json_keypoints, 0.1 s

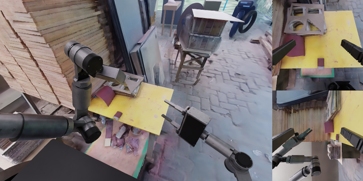R 556 52 140, 40 92 0, 0 0 -100, 92. L 583 316 201, 62 -1 -79, -1 -100 0, 92. Base. Head 23 40. Camera 136 22 590, 71 30 -64, 39 -92 0
{"right": {"points": [507.7, -57.5, 140.4, 555.8, 52.5, 196.1, 556.1, 52.1, 84.1]}, "left": {"points": [508.9, 317.1, 295.5, 582.5, 260.5, 201.1, 584.0, 372.4, 201.5]}, "base": [0.0, 0.0, 0.000], "head": [0.398, 0.698]}

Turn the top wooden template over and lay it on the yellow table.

{"right": {"points": [507.8, -57.7, 140.2, 555.9, 52.4, 195.9, 556.1, 52.0, 83.9]}, "left": {"points": [508.7, 317.2, 295.6, 582.3, 260.6, 201.2, 583.8, 372.6, 201.6]}, "base": [8.0, -4.9, 0.000], "head": [0.397, 0.698]}
